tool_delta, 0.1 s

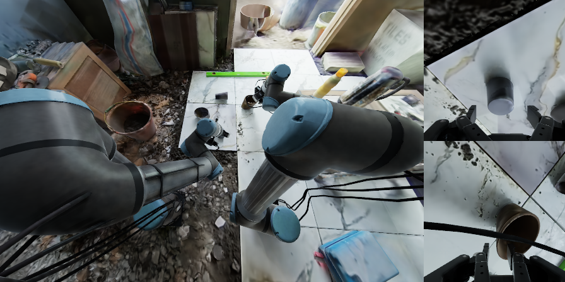R 317 638 605, 5 93 37, -54 -28 79, 33. L 47 682 385, 25 87 43, -87 0 50, 82. Camera 758, -1 91 42, 100 1 0

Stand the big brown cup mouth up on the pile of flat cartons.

R498501518499501497499 L500500500500500500500
